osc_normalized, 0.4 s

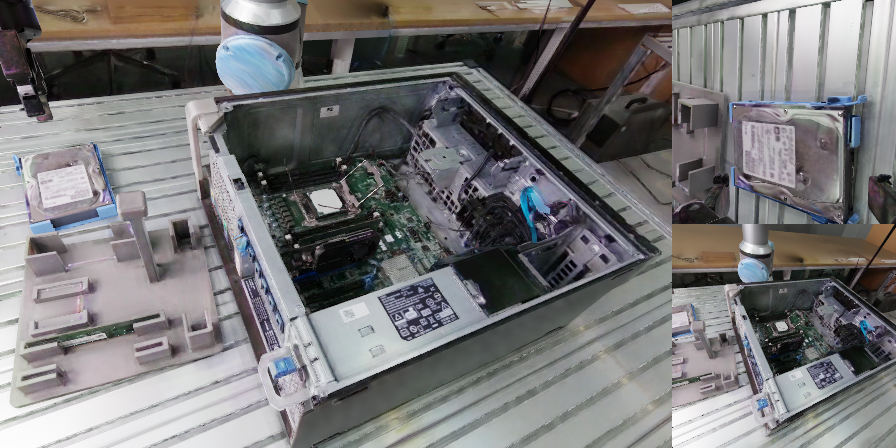R 104 -388 84, 62 5 -79, -78 -7 -62, 90. Camera 723 -266 494, -55 38 -74, 42 89 16

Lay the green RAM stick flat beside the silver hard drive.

[0.115, 0.011, 0.154, 0.002, 0.083, -0.023, -0.11]
